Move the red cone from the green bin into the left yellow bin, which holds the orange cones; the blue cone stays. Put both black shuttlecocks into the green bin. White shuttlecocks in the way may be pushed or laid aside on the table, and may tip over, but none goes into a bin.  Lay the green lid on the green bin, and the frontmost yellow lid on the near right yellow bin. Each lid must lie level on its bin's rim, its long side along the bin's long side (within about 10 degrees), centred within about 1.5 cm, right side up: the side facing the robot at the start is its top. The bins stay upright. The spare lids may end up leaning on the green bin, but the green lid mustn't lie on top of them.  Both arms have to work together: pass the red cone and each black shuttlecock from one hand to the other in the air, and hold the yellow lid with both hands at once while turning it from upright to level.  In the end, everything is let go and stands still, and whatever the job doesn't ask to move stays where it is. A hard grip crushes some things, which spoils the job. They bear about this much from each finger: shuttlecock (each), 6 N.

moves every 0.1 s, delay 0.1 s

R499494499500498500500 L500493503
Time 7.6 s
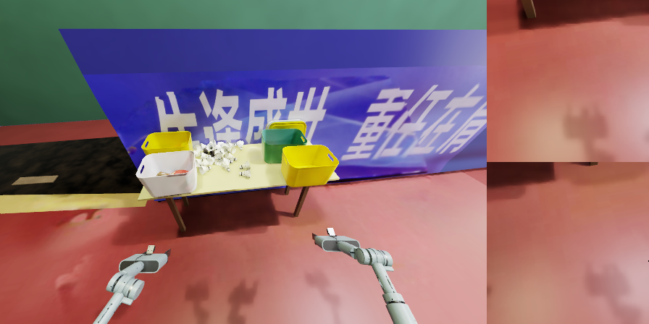C541 R605718352503579561600498498088e608652217 L395725336498580560600502501088e391652202 E500540

R500485500499497499500 L498486507
R497472498498493499500 L498471514499501500500
R494462496498490499500 L498460519
R494455496499489498500 L497450525500502500500
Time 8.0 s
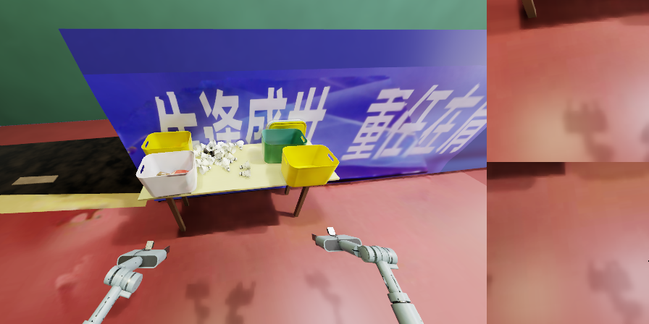C541 R602709350497581558600498508088e612652217 L394714340498581559600502500088e389652207 E500540

R492453495498488498500 L497448524
R492451495498487498500 L497446526499501500500
R493450496498487498500 L498447526499502500500
R494450496498488498500 L497445527500502500500
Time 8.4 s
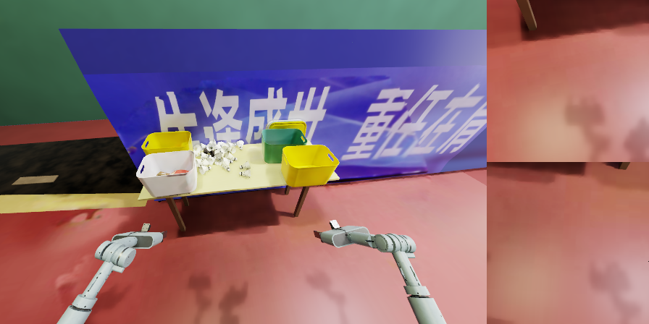C541 R597690346488584553596497527088e620650222 L394693350500582557600502497088e384652221 E500540

R493450497499488498500 L497446526499501500500
R492451496499488498500 L497445526499501500500
R493451496498487498500 L497444527500502499500
R493450496498487498500 L497445526500502500500
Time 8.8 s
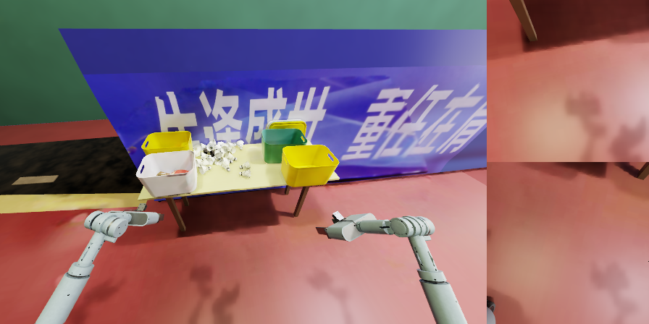C541 R592671342480587546589497545088e626646233 L394671359503584555600501494088e381648241 E500540

R492449496499488498500 L496445526499501500500
R492450496499488499500 L497445526
R492450496498488499500 L497445526500501500500
R492450496498488498500 L497446525499502500500
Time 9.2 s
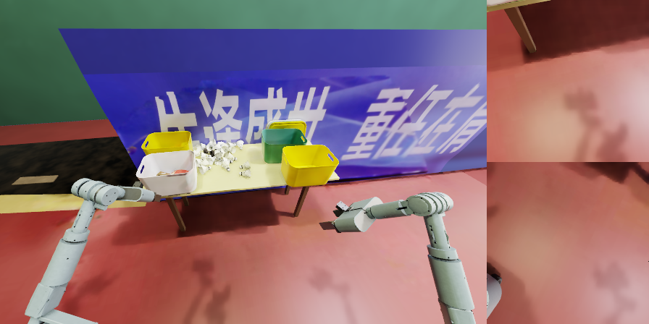C541 R588652339473589537579499561088e629641248 L393649369504584553600500492088e379640262 E500540

R491449497499487498500 L496445525
R491449496499487499500 L497444525499501500500e503466549
R491450496499488499500 L497444525e504462548
R491453496499489499500 L498447524500501499500
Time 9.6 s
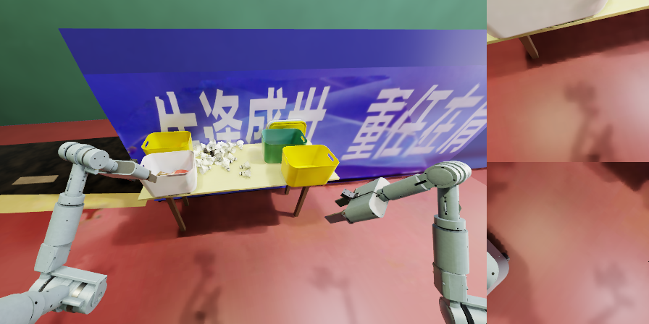C541 R584632336468590529566499575088e629632266 L392627379505586552599500490088e379627281 E500540

R491456496499489499500 L497451522499502500500
R495467498499492499500 L497464516
R497477500500495499500e487487522 L497476510
R499488500e489495511 L497490504
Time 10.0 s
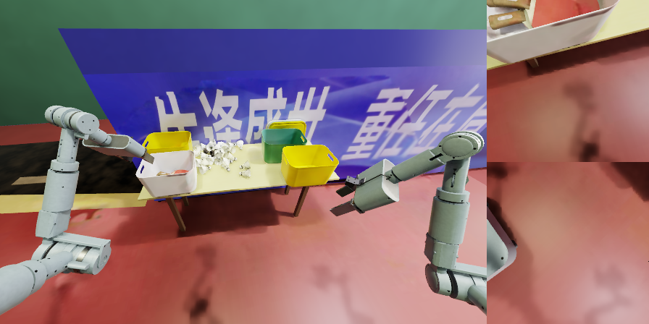C541 R580619334466592522556501583088e626624279 L392612385506586551599500488088e379615293 E500540

R500494501 L498496501
R502498501
R502498501
R502498500
R502498500
hold
B505498502
B509496503
B514494504
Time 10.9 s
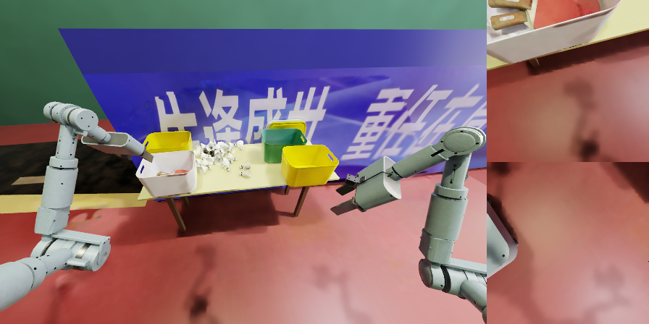C541 R580618335466591522555500583088e625624282 L392611386506586551599500488088e379614295 E500540

B517493505
B518492505
B518492506
B518492506
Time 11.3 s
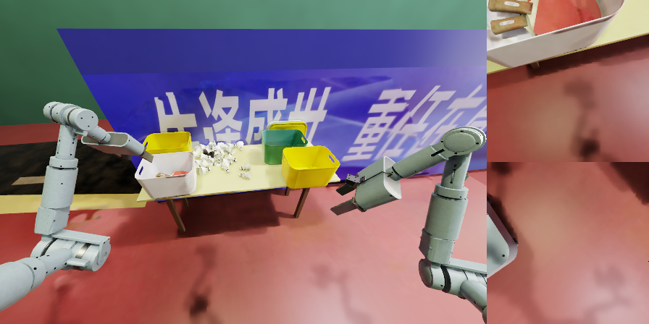C540 R578619341466591522554500584088e623625288 L389613391506586551599500489088e377615299 E500540

B518492505
B519492505
B519492506
B519493506
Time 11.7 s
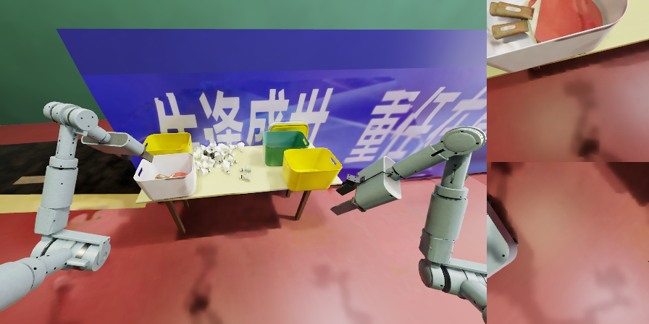C540 R582618337466591522554500584088e627624284 L393612386505586551599500489088e381614294 E500540

B519493506
B518493506
B518492505
B518492505
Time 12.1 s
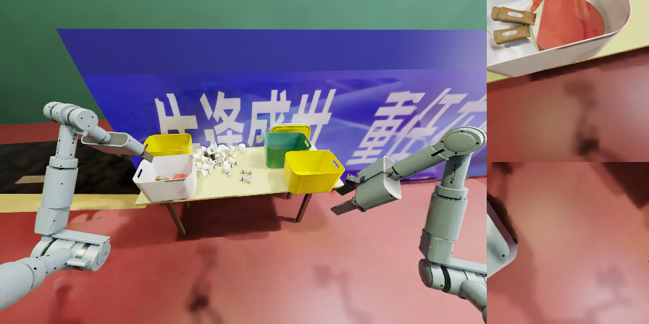C540 R580618339466591522555500584088e625624286 L391611389506586551599500489088e379614298 E500540

B518492505
B518492505
B518492506
B518492506
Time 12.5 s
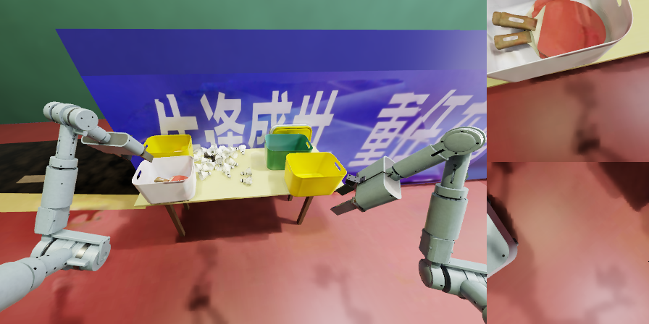C540 R584617339466591522555500584088e629623286 L395610389506586551599500489088e383613297 E500540

B519492506
B519492506
B519492506
B519492506
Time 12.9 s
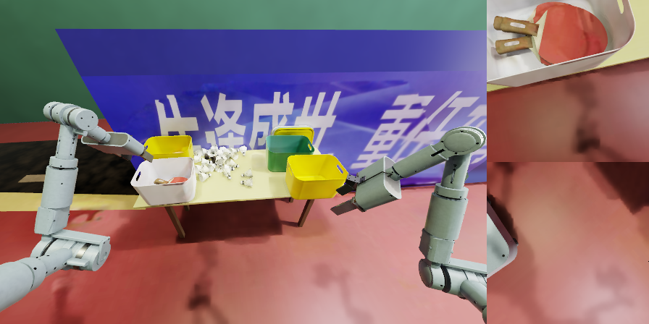C540 R579619332466591522554500584088e624624280 L390612381505586551599500489088e378614289 E500540

B518492506
B518492505
B518492505
B518492505
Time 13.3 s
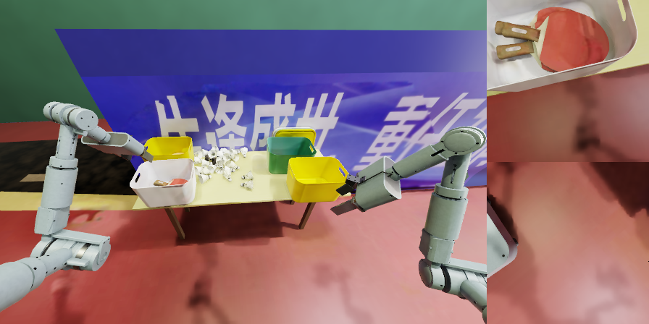C540 R582618334466591522555500584088e627623281 L393611384506586551599500488088e381613292 E500540

B518492506
B518492506
B518492506
B519492506
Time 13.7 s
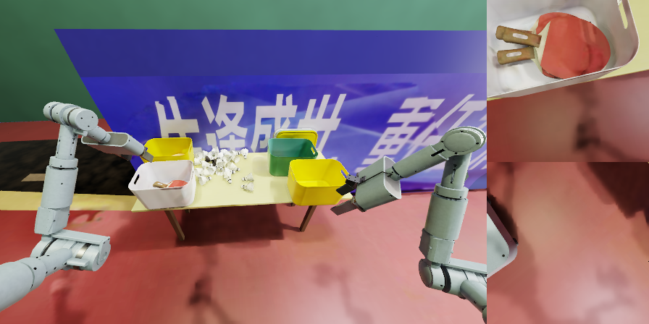C540 R581619340466591522554500584088e626624287 L392612388505586551599500489088e380614296 E500540

B519492506
B519492505
B519492505
B518493505
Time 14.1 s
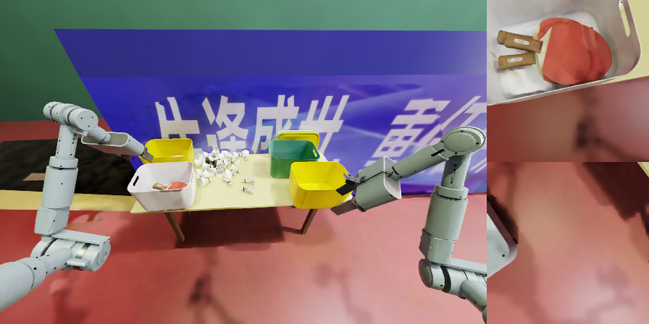C540 R581617338466591522555500584088e626622285 L392610388506586551599500488088e380613296 E500540

B518493505
B518493506
B518492506
B518492506
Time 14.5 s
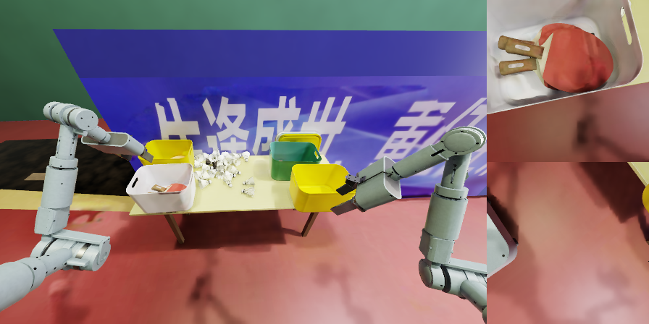C540 R580617338466591522555500583088e625622284 L392610389506586551599500488088e379613298 E500540

B518492506
B518492506
B518492505
B518492505
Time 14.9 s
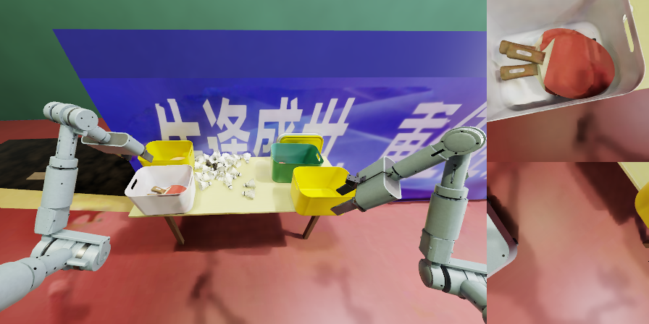C541 R583613341466591522554500584088e629619289 L394606389505586551599500490088e383609297 E500540

B519492506
B519492506
B519492506
B519492506
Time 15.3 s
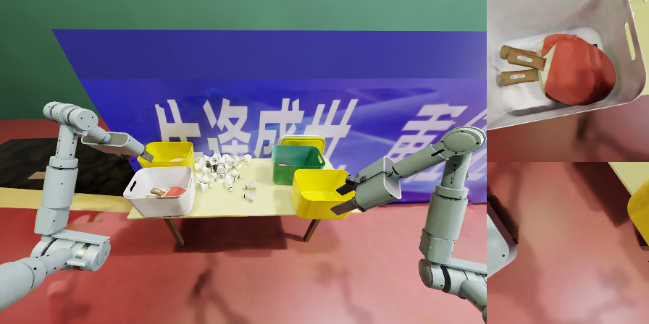C540 R585617341466591522554500584088e630622288 L396610390505586551599500489088e385613298 E500540

B518492505
B518492505
B518492505
B518492506
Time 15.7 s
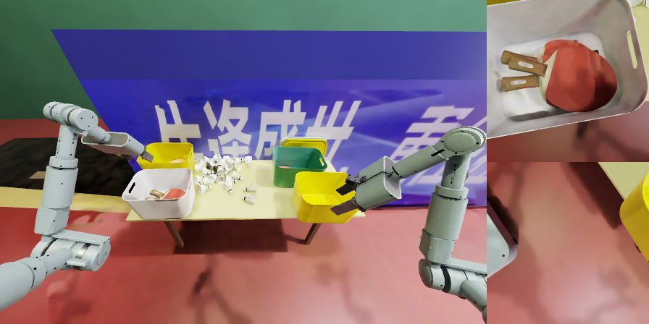C540 R581617339466591522555500584088e625623286 L392611389506586551599500488088e380613297 E500540

B518492506
B518492506
B518492506
B518492506
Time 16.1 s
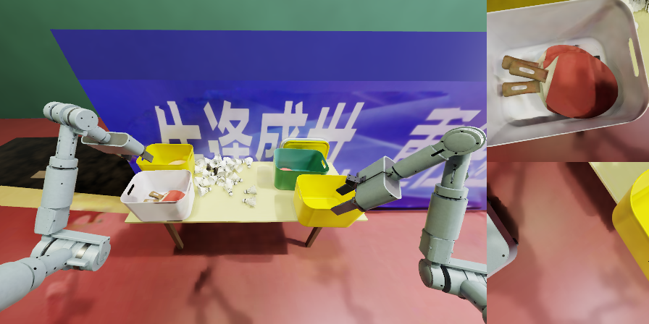C540 R580618339466591522554500584088e626623286 L391611387505586551599500489088e380614295 E500540

B518492506
B519492505
B519492505
B519492505
